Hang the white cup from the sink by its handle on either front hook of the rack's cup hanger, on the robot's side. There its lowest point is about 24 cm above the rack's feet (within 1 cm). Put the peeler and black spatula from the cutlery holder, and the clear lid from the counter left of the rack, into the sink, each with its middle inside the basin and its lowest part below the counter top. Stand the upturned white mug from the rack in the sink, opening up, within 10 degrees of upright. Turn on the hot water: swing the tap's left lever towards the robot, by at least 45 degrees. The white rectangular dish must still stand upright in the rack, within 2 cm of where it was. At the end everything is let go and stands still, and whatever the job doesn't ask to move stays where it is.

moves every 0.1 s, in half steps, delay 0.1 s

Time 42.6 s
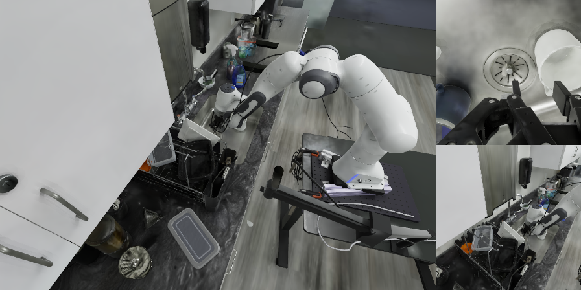C551 R495736472486598517427501432041e584603414

R490540493494502499500
R492540494494502499500
R492540494494502499500
R494536493494502499500
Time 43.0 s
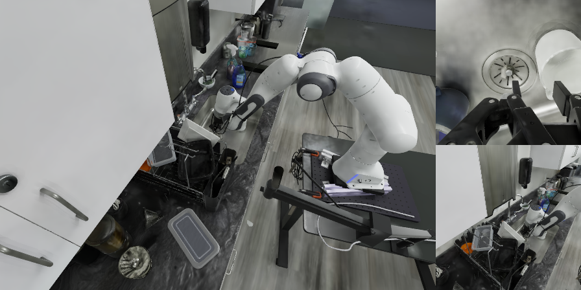C551 R495739472486598517427501432041e583605415

R495530491493502501500
R495524491493502501500
R495520491495502502500
R495518491
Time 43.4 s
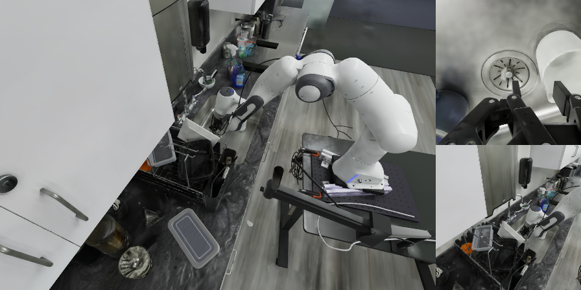C551 R495741472486598517426501432041e582607415

R496520489
R495518491
R498514495
R498506499
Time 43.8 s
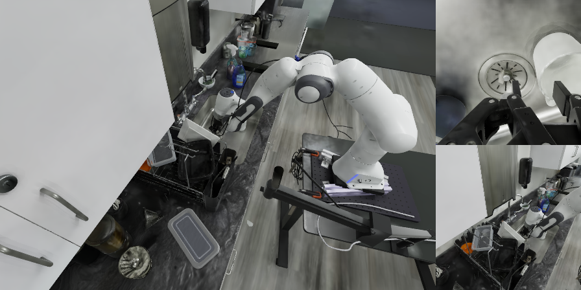C551 R494743471486598515425499434041e582608416

hold
hold
hold
hold
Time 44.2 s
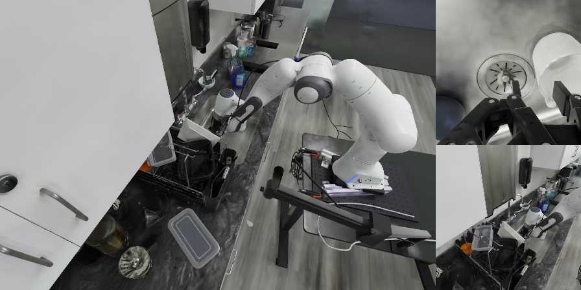C551 R494743471485598515426499433041e582609416

R503498497
R503498497
R503498497
R503498497
R503498497
R503498497
R502498492491512491500
R502498486483524485500
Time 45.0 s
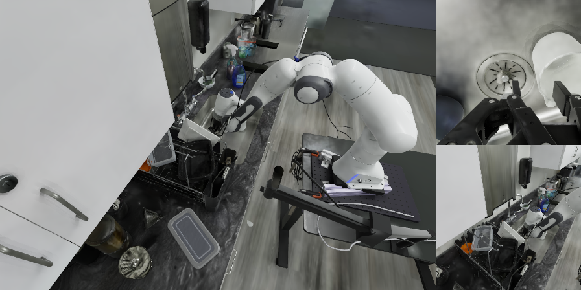C551 R494744471486598514426499433041e582609416

R499500484479530484500
R491504487481532485500
R490522493485524489500
R492540498491518491500
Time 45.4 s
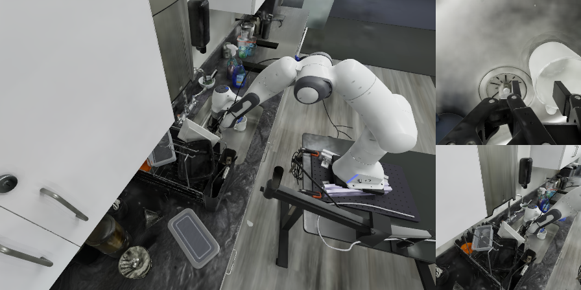C551 R494742468494600505418498442041e582610416

R494550504495514496500
R495550506497510497500
R493544506499508497500
R491530505499508497500
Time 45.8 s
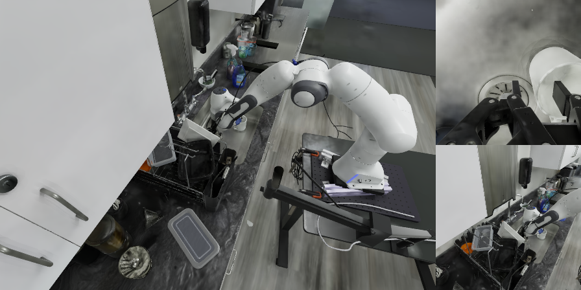C551 R495748468496600503417498445041e581615417

R491524505501508498500
R492522503501508498500
R494522504501506498500
R494524504501506498500
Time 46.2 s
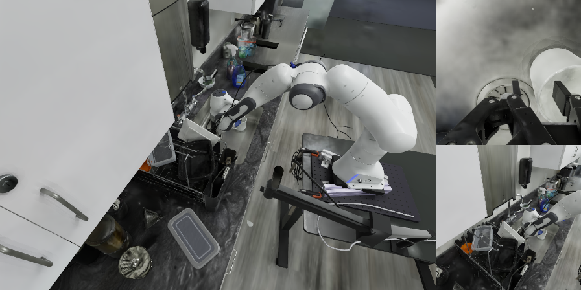C551 R494751468496600503416498445041e580618418

R494524504501506498500
R494518504501506498500
R496514505501506498500
R496510505501506498500
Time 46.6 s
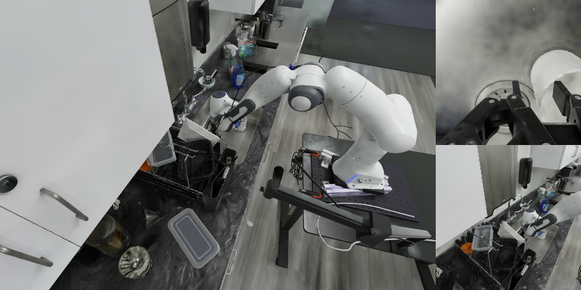C551 R494753468496600503417498445041e580619418

R496506505501506498500
R496506505501506498500
R496506505501508498500
R498506504501506498500
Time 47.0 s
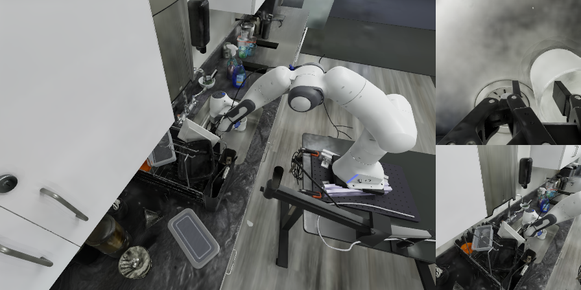C551 R494753468496600503416498446041e580620418

R501506503
R501504503
hold
R503498503
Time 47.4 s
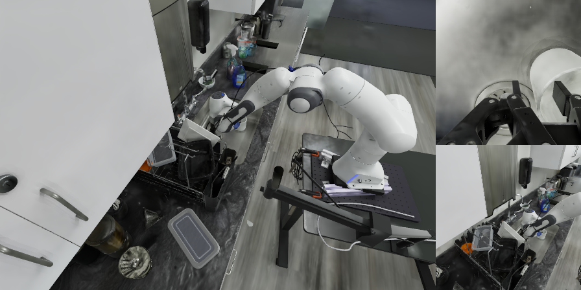C551 R493754468496600503415498448041e579621418

R503498503
R503498503
R504498502
hold
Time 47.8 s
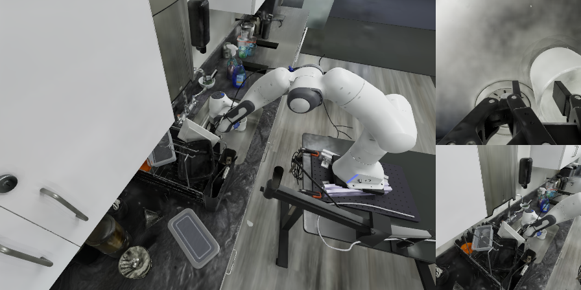C551 R493754468497600503415499448041e579622418

hold
hold
hold
R501498498500500500460
R501498498500500500460
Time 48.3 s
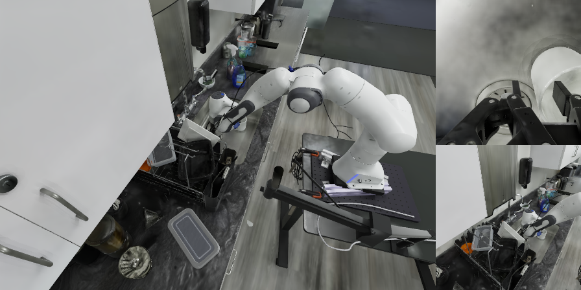C551 R493754468497600503415499447038e579622418

R501498498500500500462
R501498498500500500473
R501498498500500500483
R501498498500500500493
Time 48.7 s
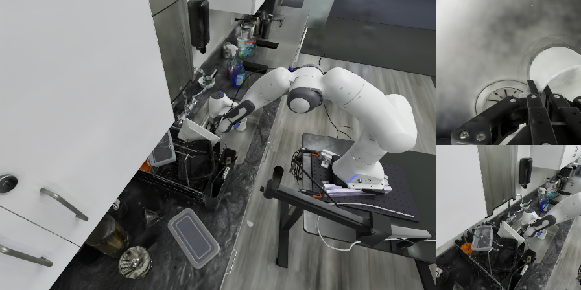C551 R493754469497600503415499448007e579622418

R503500497500500500494
R503500497500500500494
R503500497500500500494
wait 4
R503466497500498500494
R503432497500496500494
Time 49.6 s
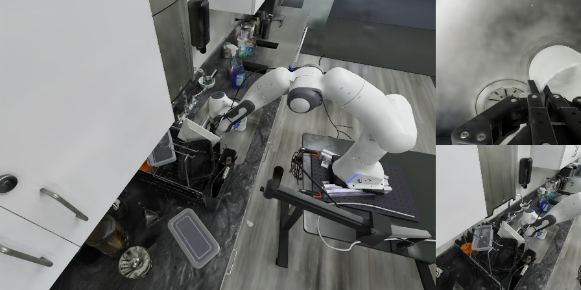C551 R493754468497600503415499448006e580621418

R506388501500482500494
R507350503503468499494
R516326503503454499494
R522318501501448498494
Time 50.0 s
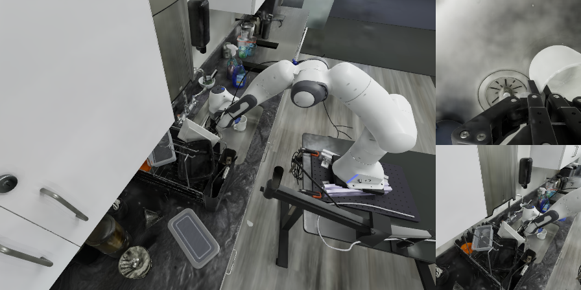C551 R493739469497600505421501439006e582610417

R528324491500444500494
R529332485499444502494
R529346470497442505494
R529354461498442508494
